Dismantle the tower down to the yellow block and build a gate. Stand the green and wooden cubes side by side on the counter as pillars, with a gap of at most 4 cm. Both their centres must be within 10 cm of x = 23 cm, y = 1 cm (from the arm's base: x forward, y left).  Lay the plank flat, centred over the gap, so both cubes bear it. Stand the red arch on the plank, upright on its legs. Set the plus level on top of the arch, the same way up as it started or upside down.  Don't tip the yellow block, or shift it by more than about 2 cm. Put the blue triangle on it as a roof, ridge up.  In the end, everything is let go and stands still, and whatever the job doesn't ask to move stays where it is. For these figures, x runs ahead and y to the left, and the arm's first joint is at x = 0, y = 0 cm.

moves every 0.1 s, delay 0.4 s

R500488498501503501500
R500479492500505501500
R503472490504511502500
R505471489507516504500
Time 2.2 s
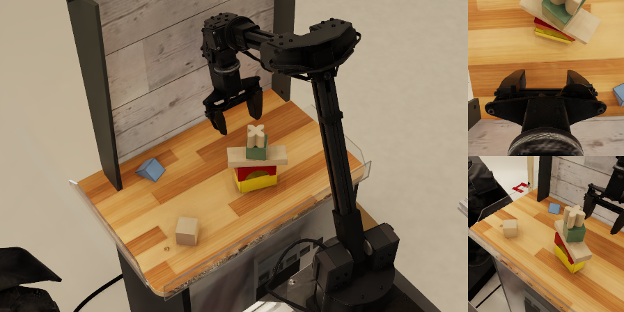C549 R499723466513597478415500447052

R506474484507516503500
R507477482507516503500
R504481478507515504495
R501482476507514504495
R503483475507514503500
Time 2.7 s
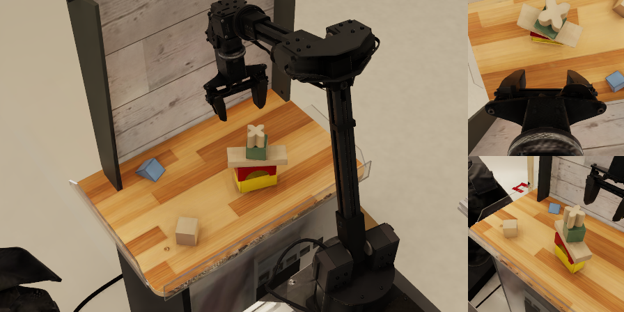C549 R501711462507598484407501465052

R505484474507514503500
R503491480505509503500
R501498487503504502500
R500503490501502501500
R500504490500502501500
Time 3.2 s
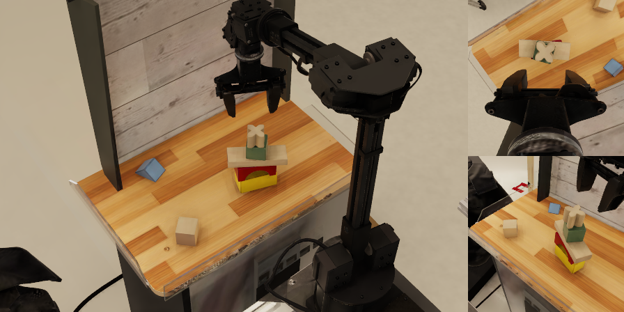C549 R505702451500600495400500493048

R499503491500502501500
R499502494
R498502496
R498503497
R498503497
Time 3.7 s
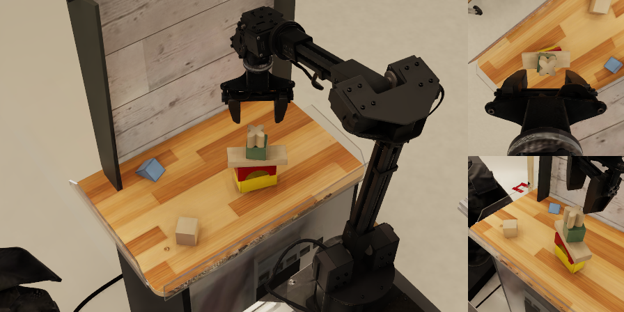C549 R506701447498600500400498500048

R498503497
R498502497
R498502498
R499502499
hold
hold
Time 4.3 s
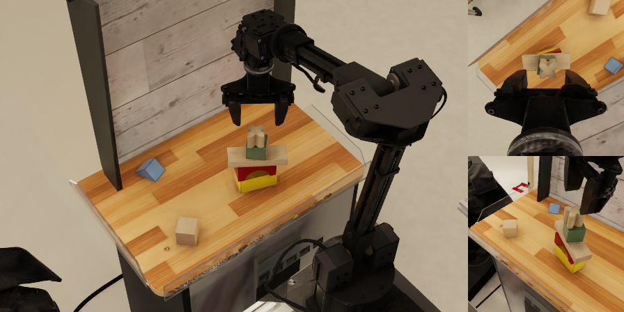C549 R506701447498600500400498500048

hold
R499509500
R499518500499500499500
R499521499
R500520498
R501517498
R500513499
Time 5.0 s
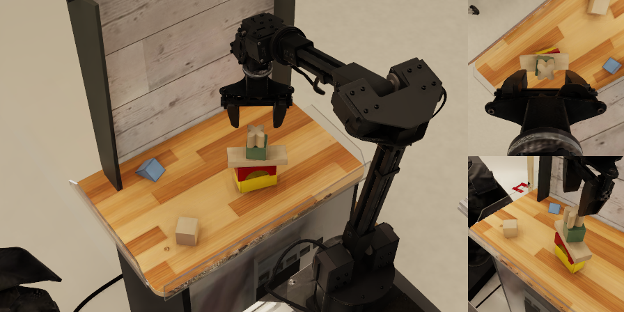C549 R505703447497600501400497500048

R500508499499500499467
R500504500499500499467
R500502500499500500480
R501503500499500500491
R501502500499500499491
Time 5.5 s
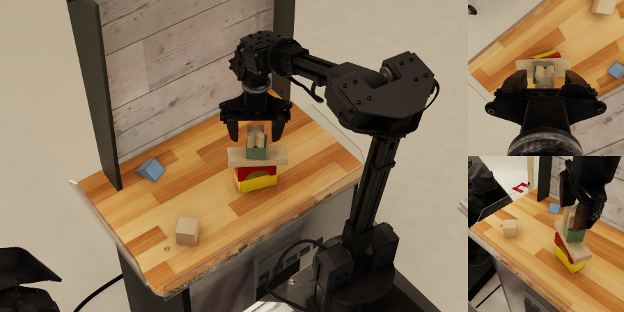C549 R505709446497600500400497500042

R500502500499500499491
R500494501
R500487501500500500490
R500484501
R500481501
R500486501
R501492500
